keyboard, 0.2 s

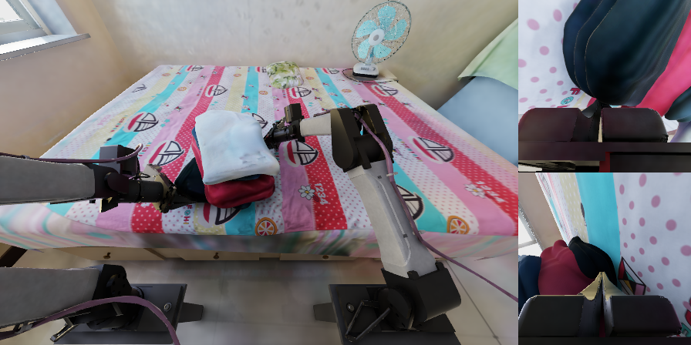R -10 451 554, -82 49 30, 46 87 -16, 0. L -209 430 266, 49 74 46, 53 -68 52, 0. Camera 468, 0 75 66, 100 0 0

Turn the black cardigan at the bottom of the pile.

L> a1
